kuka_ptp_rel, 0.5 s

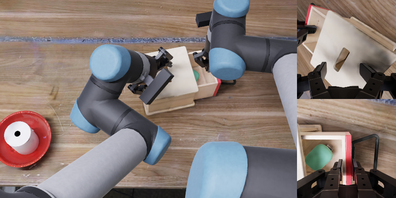R joints -187 -65 96 -121 -90 -19, 625 -191 94, -1 -1 -100, 21 -98 1, 16. L joints -216 -71 114 -165 -96 100, 578 -37 137, 35 -39 -85, -58 62 -53, 60. Camera 108 -8 1046, 40 0 -92, 0 -100 0

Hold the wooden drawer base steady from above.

R: PTP_REL {A1 0.71, A2 -0.32, A3 -0.45, A4 1.00, A5 0.10, A6 0.80}
R: GRIP(30.8)
